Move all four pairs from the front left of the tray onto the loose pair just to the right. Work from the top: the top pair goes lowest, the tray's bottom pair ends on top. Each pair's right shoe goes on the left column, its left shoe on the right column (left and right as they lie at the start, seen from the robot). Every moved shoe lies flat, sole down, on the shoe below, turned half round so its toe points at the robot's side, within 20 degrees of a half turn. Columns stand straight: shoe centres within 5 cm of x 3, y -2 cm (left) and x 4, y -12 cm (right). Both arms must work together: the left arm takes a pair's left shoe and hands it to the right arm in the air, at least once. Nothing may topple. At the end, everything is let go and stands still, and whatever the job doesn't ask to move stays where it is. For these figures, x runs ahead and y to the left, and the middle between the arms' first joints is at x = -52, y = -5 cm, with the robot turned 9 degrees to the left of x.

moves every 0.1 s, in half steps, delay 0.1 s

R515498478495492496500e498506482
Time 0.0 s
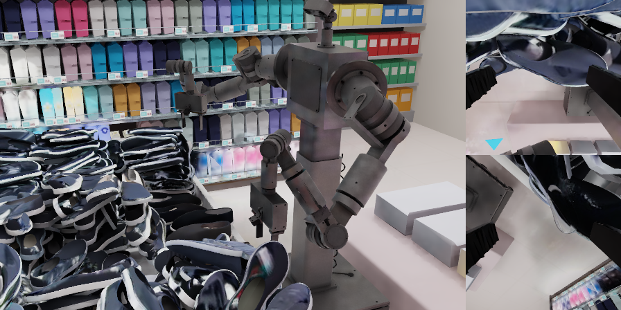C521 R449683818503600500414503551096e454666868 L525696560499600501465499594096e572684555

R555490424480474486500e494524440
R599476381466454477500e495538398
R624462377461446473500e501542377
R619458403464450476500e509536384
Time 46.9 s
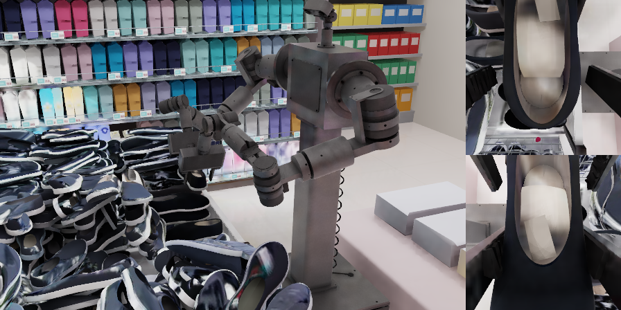C521 R461694688515588456406499466053e479675778 L465694676484588545594500534095e525643579

R494500515 L509500476
R493500514 L508500477
R491502514e506504502 L509502480
R485502512500510500490e509508503 L514502486500492500500
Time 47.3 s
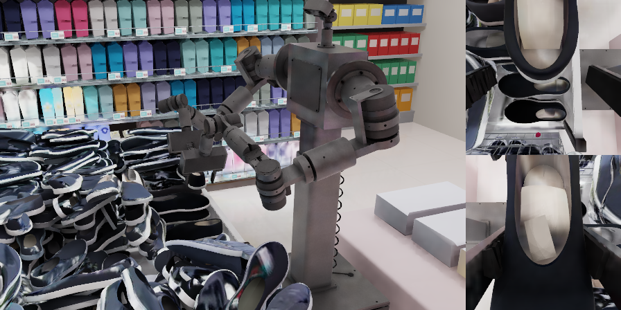C521 R459694691515588456406499466053e478676780 L467694671484588545594500534095e526645574

R484500509500518500490 L517500489500482500500
R481500512500524500490 L520500492500476500500
R478500513500530500490 L521502495500470500500
R478500513500532500490 L521502495500468500500
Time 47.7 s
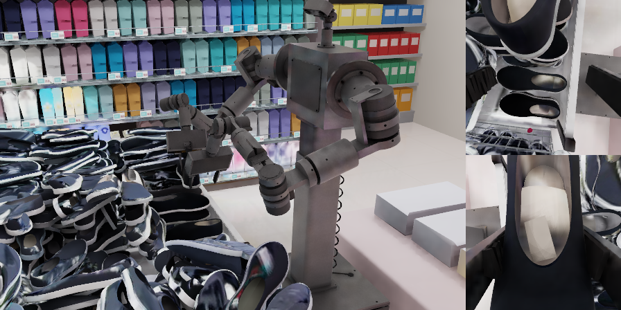C521 R455694694506589454401499485053e480678782 L471694669475588541586500552096e529648571

R479500511500532500490 L520502497500468500500
R479502511500532500490 L522502498500470500500
R479500511500532500490 L522502498502470501500
R479500511500530500490 L520502497502468501500
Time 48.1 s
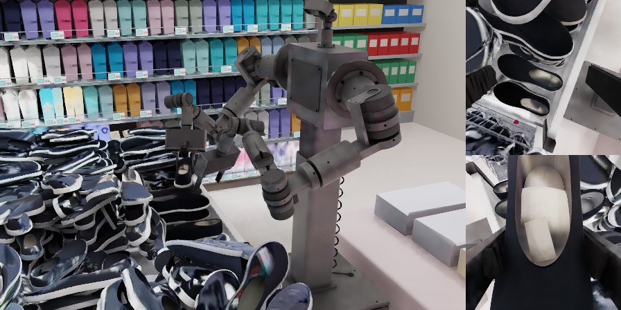C521 R450694697496589454400499507053e483681783 L474694668466588534572500569096e531651572

R479500510498530499490 L522502498500470500500
R479500511498532499490 L522502498500470500500
R479500511500532500490 L522502498500468500500e507532532
R479500511500532500490 L522500499500470500500e510534538
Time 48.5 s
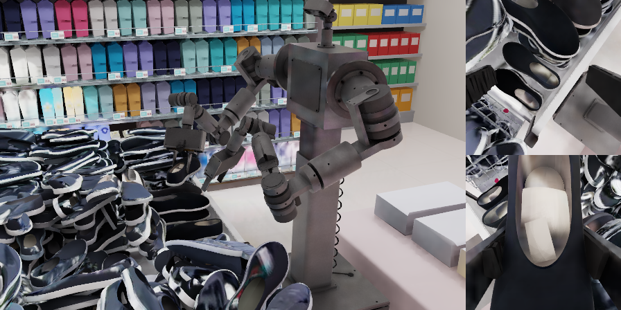C521 R445694699484588456405499532053e485682783 L479694666458588525552500586096e532656575

R479500511501530498490 L523500502502470501500
R479500510501530498490 L522502499502468501500
R479500510500532500490 L522502498500470500500
R481500512500532500490 L522500499500470500500
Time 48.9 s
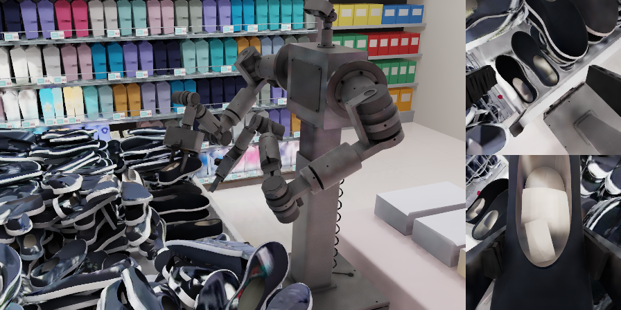C521 R440694702474589461416499555053e488682781 L483694666453587514529500596096e533662584

R481500512500530500490 L522500499500470500500e512530549
R490500505500516500490 L513502500500484500500e513528535
R490498503500514500490 L512502502502486501500
R484496509500522500490 L516498497500478500500
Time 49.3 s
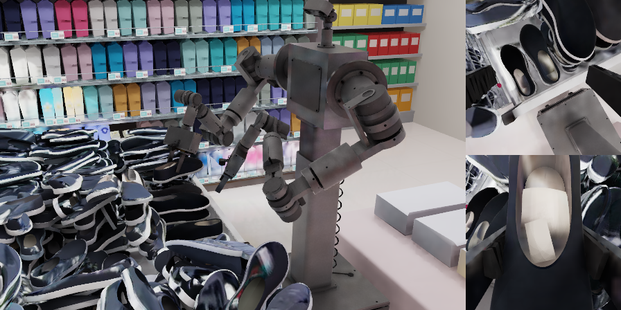C521 R436694704468589467428499569053e489682780 L487694665451587505510500599096e534666592

R486496508500520500490 L515498501500482500500
R487492506500524500490 L513492500499476502500
R484486509500530500490 L518488498500470500500e511518557
R482484508500532500490 L519486501502470501500e515520559
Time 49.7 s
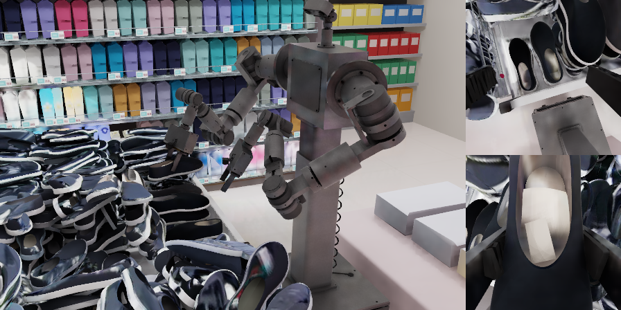C521 R432692707461589475445499584053e490680776 L490692664450587493488501599096e535668601

R482484508500532500490 L519488501502468501500
R484484509499526502490 L519488501500474500500
R484486509499522502490 L520486499500478500500
R490492503500512500490 L511492500500488500500
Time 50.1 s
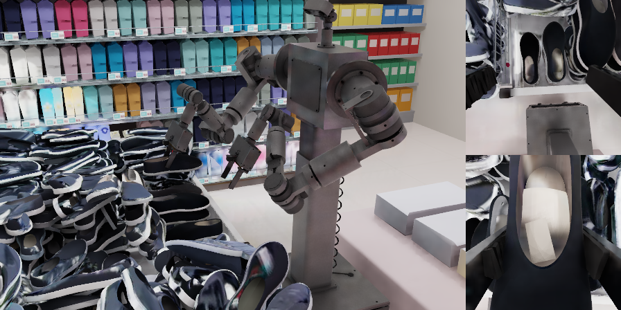C521 R428689709456588484464499593052e490677773 L494689663453586483467500594096e537670610

R498496499
hold
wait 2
L494510504e501500498
L483536517e500502494
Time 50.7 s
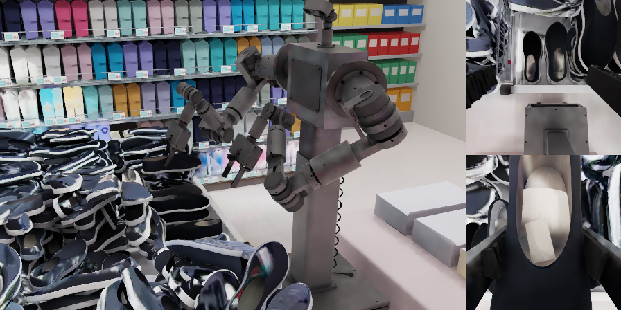C521 R428689709456588485465499594052e490676772 L494689664453586483466500594096e537670612

L471570528499498504500e502502490
L462598529498498506500e503504486
L458614521496500505500e504506484
L460620511496498505500e505506487
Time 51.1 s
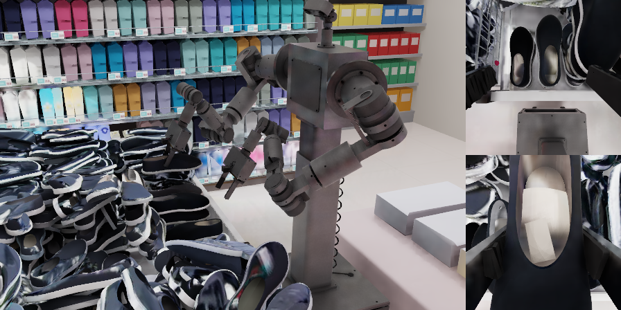C521 R428689709456588485465499594052e490676772 L486710671450585482466500594096e537670610

L466612500496498505500e505506487
L473590492e504504489
L484554492499500502500e503504492
L493518495e501502496
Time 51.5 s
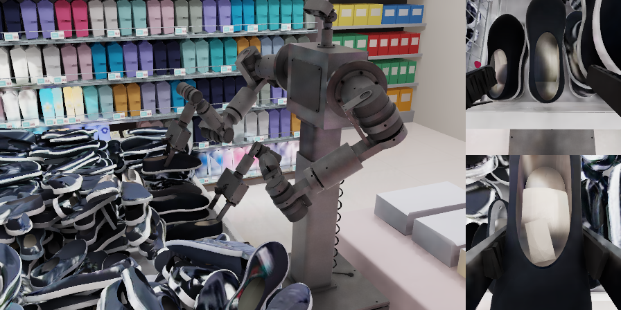C521 R428689709456588485465499594052e490676772 L480728671448583481465500594096e538671608

hold
hold
hold
hold
R500510500 L497510501504502500493
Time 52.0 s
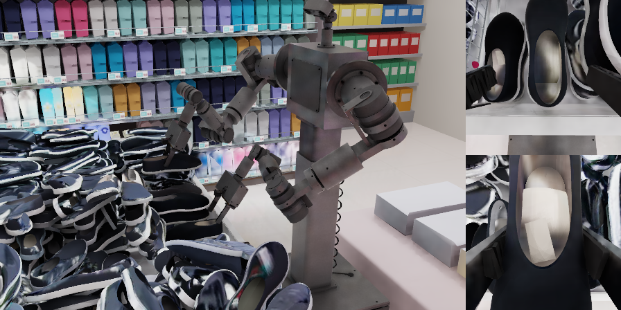C521 R428689709456588485465499594052e490676772 L480729670448583481465500594096e538672607

R500520500 L497520503511502498493
R500524500 L496522500512500496500
R500524500 L496522499510500495500
R502524501 L496524499507500498500
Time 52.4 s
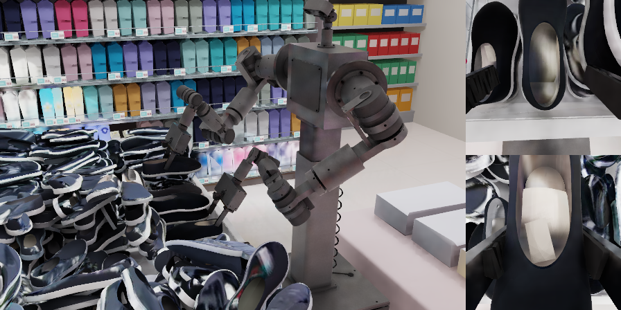C521 R428692709456588485465499594052e491678773 L479733671449585488466493594090e539673604

R502524501 L496524499504500500500
R500524500 L499522497
R500524500 L499522497
R500524500 L498524499
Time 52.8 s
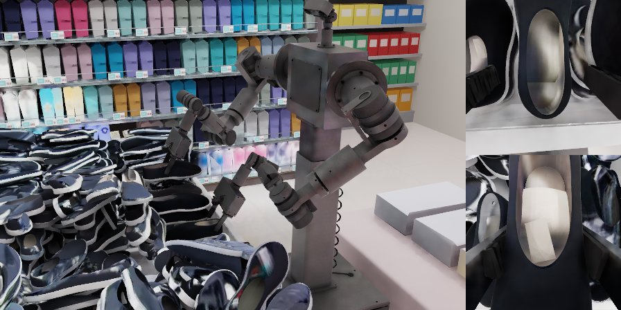C521 R428698709456588485465499594052e493681775 L478739671450586490466491594090e541675602

R502524501 L498524499
R502524501 L499522497
R500524500 L499522497
R499524502 L498514499500498500460
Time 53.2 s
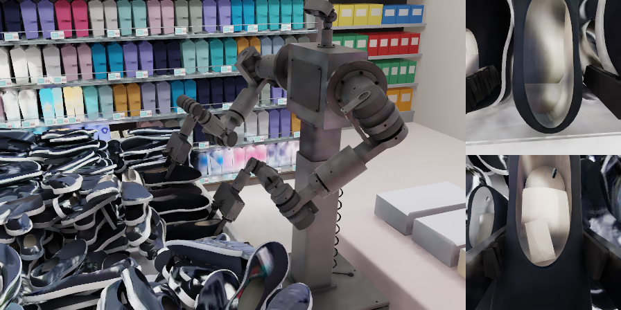C521 R428703709456588485465499594052e494682777 L478743671450586490466491594090e542676602

R501524503 L500506500500500500460
R502520501 L500502500500500500460
R500516500 L500502500500500500460
R500510500500500500514 L500500500503500499460
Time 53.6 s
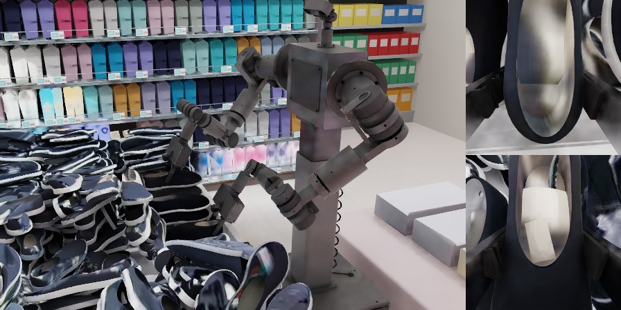C521 R428707709456588485465499594052e495684778 L477745671450586490466491594058e542676602

R502506501500500500513 L500500500501500498460
R500502500500500500505 L503492492501500498460
R500498500 L505482487502500494490
R500486500 L502480482503500492490
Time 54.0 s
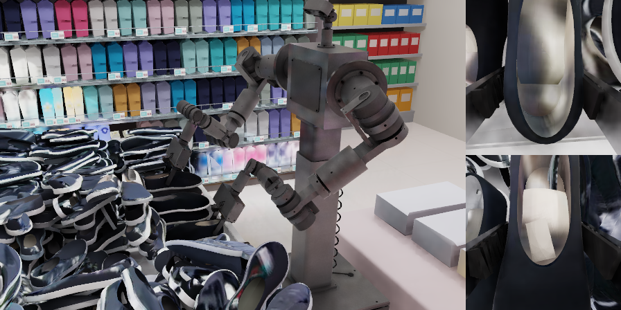C521 R428708709456588485465499594066e495684779 L478744670451587491466490593057e542676601

R500476500 L502480482503500492490
R500474500 L502482482503500491490
R500476500 L502484482505500491490
R499476497 L503484480503500491490
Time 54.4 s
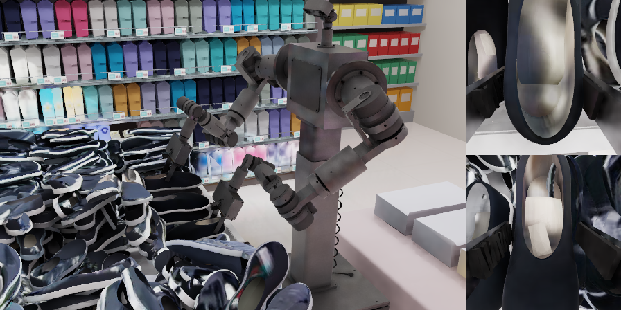C521 R428703709456588485466499594065e494683777 L479740666457590493465491593057e541674596

R499474497 L503482480503500491490
R500474500500498500525 L505480481505500493490
R500474500500498500525 L507482481503500492490
R501474498500500500505 L512484490503500492490
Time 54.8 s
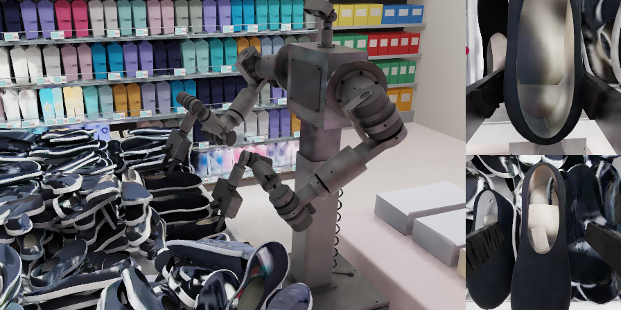C521 R428698709456589485465499594087e492681775 L481736661463593495464491593057e540673591

R501476498 L518484496502500494490
R498476499 L521488501
R498474499 L521492508
R501474498 L523492508
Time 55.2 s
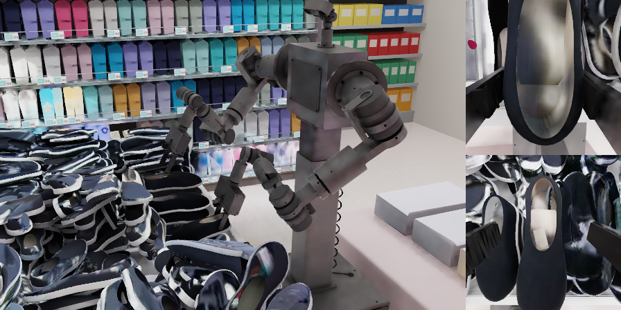C521 R428693709456589485465499594090e491678773 L485733661466594496464491593057e540672590

R501476498 L522490510
R500486500 L512494507
R500484500 L511490504
R500478500 L515482506
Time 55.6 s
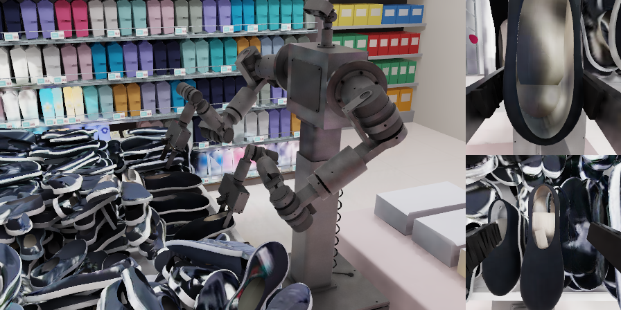C521 R428688709456589485465499594090e489676772 L488731662466594496464491593057e540673591

R498476499 L512478507501500503490
R498474499 L507476505
R501474498 L505474504499500504490
R501474498 L503472503
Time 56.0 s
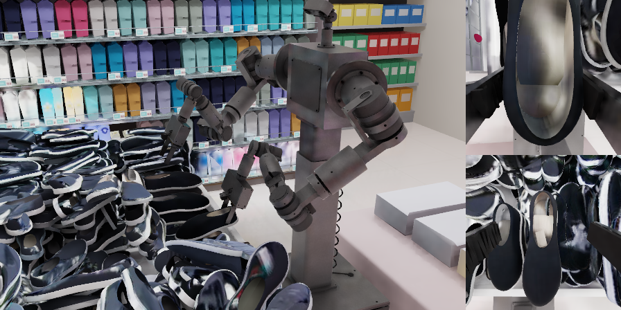C521 R428683709456589485465499594090e488673770 L491726663465593495464491593057e540673591

R500474500 L502474505501500503490
R500476500 L500474504500500504490
R499486497 L501484503
R499496497 L499496502
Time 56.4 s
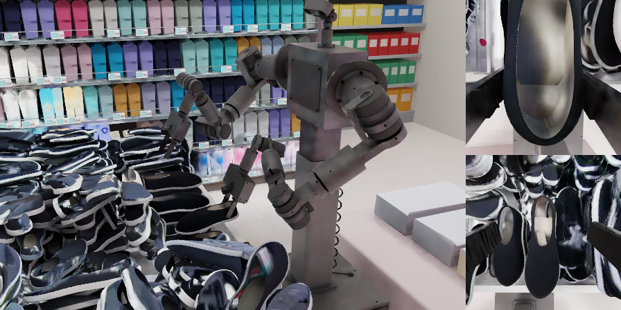C521 R428678709456589485465499594090e486670768 L491721663462592495464491593057e539671592

hold
hold
L500460506499500504490e480478508
L502376518497498514490e442426525
L506322517494498523490e421388535
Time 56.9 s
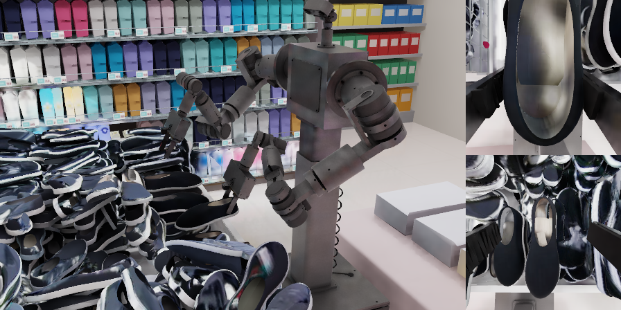C521 R428678709456589485465499594090e486670768 L492708665458590493464490593057e534665594

L506360507492500521490e440404529
L501442503497502509490e477458511
L499490502
hold
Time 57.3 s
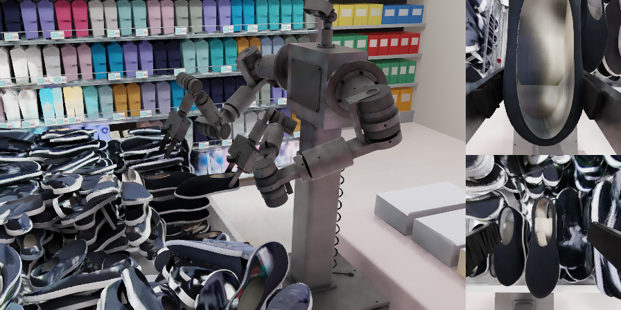C521 R428678709456589485465499594090e486670768 L493691666450586490465490593057e525652598

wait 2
R510500495500490500500 L490500505500510500490
R521500489500480500500 L479500510500520500490
R524500487500474500500 L476498506500526500490
R524500487500468500500 L475498506500532500490e506504462
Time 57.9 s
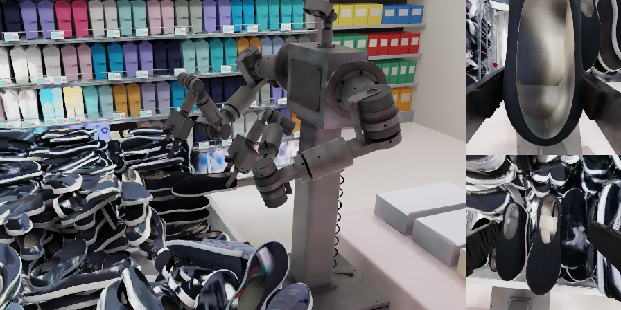C521 R431677707458588480455499589090e486671769 L490691667449586496475490596057e525651595

R521502489500466500500 L475500506499534502490e510510461
R521502489500466500500 L478502507499534502490
R523502489500466500500 L476500506500534500490
R523500489500466500500 L476500506500534500490
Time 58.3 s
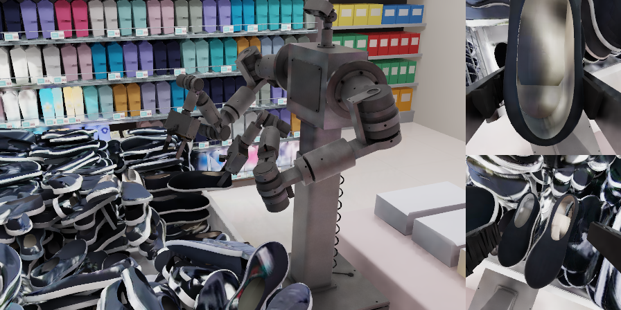C521 R436677704465588469432499574090e485673771 L485691670449586510503490599057e526651586

R522500487500466500500 L477500504499532502490e511506466
R522502487500466500500 L477500504499532502490e514508469
R523502489500466500500 L478500507502534501490
R523500489498466499500 L475498506502534501490
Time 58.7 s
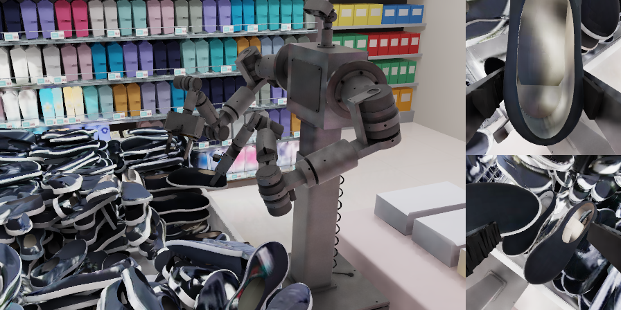C521 R442677700476588460413499549090e484674774 L480691672454585525534490594057e528649578

R521500489498466499500 L475500506500532500490
R521502489500466500500 L476500506499534502490
R521500489500466500500 L476498506499534502490e504496484
R521500489500468500500 L477500504500532500490e502498490
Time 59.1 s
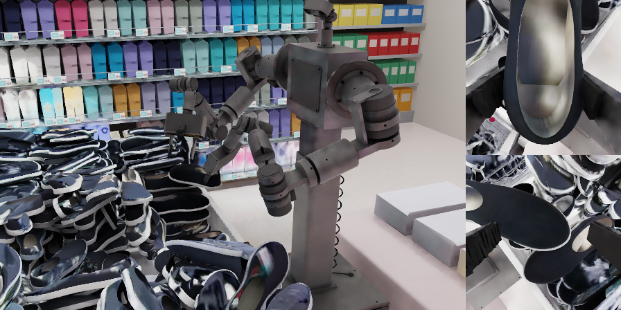C521 R447678698487588455404500527090e482674775 L475691674461585536555491583057e528647572

R511500493500482500500e504498495 L488500504502518501490
R510498495500484500500 L487496501502514501490
R519498490500476500500 L485496507500524500490
R514498492500478500500 L483496505500520500490
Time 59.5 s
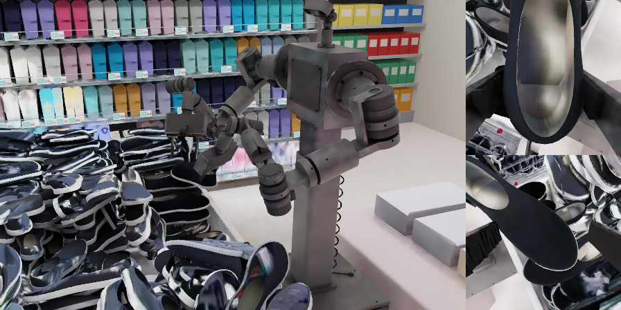C521 R451677696495588453400499509090e481672774 L472691675468584543569490571057e528645571

R515492493500474500500 L483492505502526501490
R519486490500468500500 L483486506502534501490
R519484490500466500500 L480484508500532500490
R519486490498466499500 L480484508499534502490
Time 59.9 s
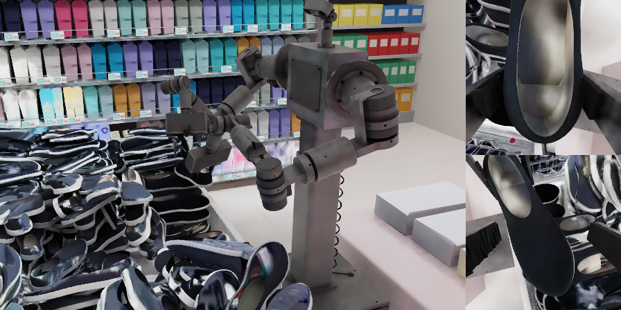C521 R456675694508588453402500482090e478669772 L468689677480584550585490551057e526640572

R519486490498472499500 L480482508501530503490
R518486492500476500500 L480482508502524501490
R510492495499486502500 L488490504500512500490
Re507498492 L497498503
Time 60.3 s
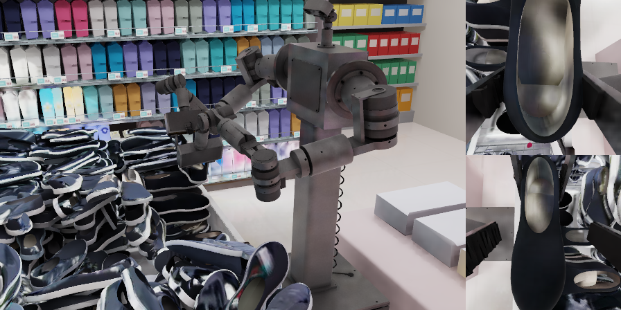C521 R459673692516588455406499466090e476665771 L464686678489584553593490535057e523636575

Re507498492
hold
hold
hold
